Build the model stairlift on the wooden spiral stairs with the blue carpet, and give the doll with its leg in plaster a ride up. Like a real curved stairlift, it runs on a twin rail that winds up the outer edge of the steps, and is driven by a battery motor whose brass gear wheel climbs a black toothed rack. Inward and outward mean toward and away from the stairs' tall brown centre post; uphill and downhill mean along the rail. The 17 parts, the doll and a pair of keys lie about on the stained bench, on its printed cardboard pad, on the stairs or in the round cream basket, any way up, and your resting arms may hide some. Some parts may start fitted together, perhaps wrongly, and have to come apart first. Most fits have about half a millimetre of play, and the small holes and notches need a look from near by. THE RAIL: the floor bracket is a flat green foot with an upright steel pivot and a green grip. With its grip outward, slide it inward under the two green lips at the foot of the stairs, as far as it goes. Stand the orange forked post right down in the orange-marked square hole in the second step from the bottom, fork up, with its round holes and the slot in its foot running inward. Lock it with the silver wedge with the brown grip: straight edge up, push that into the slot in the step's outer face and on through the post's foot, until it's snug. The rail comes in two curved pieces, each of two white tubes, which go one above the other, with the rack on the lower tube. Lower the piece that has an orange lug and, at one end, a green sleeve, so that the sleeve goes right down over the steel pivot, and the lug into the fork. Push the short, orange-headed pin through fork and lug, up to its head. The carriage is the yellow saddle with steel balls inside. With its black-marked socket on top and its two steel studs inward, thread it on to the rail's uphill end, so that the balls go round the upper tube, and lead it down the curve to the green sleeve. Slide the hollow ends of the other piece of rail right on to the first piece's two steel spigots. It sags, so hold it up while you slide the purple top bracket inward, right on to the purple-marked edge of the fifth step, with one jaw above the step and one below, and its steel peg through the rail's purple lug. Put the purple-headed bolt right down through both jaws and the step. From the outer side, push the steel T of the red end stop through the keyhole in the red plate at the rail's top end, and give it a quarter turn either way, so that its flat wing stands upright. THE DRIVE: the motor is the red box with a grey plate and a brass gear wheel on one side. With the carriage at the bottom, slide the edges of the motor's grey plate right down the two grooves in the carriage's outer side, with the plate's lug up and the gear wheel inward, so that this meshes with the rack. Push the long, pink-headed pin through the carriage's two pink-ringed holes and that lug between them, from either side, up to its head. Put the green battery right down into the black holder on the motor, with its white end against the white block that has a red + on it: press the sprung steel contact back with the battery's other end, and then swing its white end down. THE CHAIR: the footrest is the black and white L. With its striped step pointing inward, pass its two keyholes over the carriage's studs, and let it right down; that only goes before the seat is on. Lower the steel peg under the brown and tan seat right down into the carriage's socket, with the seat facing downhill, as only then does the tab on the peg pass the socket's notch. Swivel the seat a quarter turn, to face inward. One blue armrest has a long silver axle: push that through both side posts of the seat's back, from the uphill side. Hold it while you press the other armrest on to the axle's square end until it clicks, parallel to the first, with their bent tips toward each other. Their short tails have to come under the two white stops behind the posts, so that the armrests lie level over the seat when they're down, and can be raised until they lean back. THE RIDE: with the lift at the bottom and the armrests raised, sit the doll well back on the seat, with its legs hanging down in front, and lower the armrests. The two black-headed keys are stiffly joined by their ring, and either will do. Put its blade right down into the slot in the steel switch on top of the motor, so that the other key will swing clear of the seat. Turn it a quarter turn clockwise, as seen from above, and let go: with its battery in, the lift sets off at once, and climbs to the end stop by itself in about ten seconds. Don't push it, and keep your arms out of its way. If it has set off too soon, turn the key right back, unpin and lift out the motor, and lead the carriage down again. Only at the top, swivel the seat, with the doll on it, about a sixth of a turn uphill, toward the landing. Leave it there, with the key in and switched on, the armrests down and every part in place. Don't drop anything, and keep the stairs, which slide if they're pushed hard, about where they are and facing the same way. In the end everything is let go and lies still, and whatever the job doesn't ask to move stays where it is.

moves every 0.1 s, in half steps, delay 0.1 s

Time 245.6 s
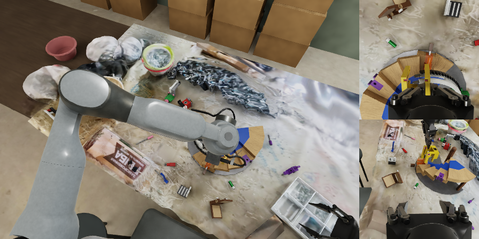C558 R595676276452570552557480580069e595619153 L535699341506597522406498534011e443598331

L490504507500510500500e480516510
L490506503500510500500
L493506504500510500500
L491506505500510500500
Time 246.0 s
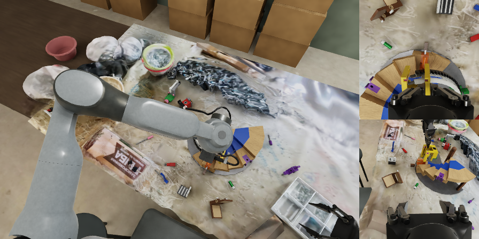C558 R595676276452570552557480580069e595619153 L534699343508597523408498540011e440599332

L490506507500510500500
L490506507500510500500
L493504506500506500500e485514506
L495504504500504500500e489514505
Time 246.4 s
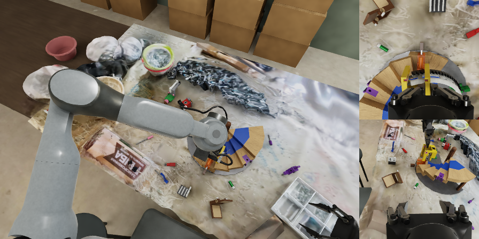C558 R595676276452570552557480580069e595619153 L532700344509597522412497547011e437600332

L498504501
L498502501500504500500
L496502501500506500500
L495504504
